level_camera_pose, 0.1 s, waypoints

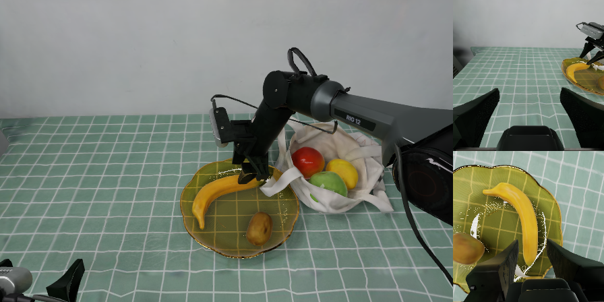R 21 472 397, -32 95 2, -22 -9 97, 45. L -264 390 151, 4 41 91, 100 -5 -3, 100. Camera 538, -1 72 69, 100 2 0
R505618349468595502478491597045 L434597288504541591600495497100

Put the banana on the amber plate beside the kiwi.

R512605344470595502479492597061
